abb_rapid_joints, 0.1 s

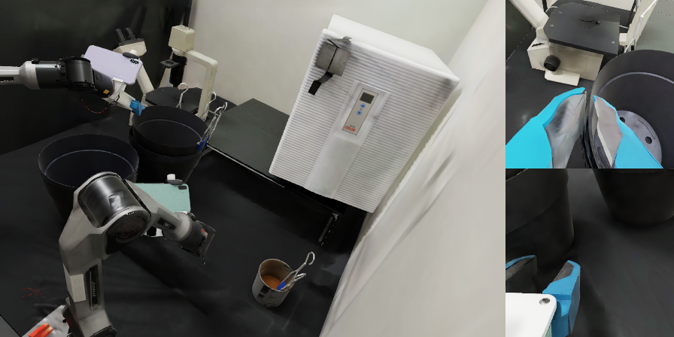R joints -18 89 -36 69 65 18, 291 -125 64, 36 76 -54, 84 -52 -17, 41. L joints -39 106 -107 49 61 70, 523 73 244, 85 7 -53, 16 -98 14, 1. Camera -262 -538 775, 81 21 -55, 42 -86 28
T_ROB_R: MoveAbsJ [-17.8,88.7,-36.2,69.2,65.2,17.6], vmax, fine, tool0;
T_ROB_R: g_MoveTo 41.4;
T_ROB_L: MoveAbsJ [-38.8,105.6,-107.4,49.4,60.8,70.5], vmax, fine, tool0;
T_ROB_L: g_MoveTo 1.2;

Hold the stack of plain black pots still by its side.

T_ROB_R: g_MoveTo 42.0;
T_ROB_L: MoveAbsJ [-38.9,104.1,-102.4,51.6,58.2,66.3], vmax, fine, tool0;
T_ROB_L: g_MoveTo 0.0;
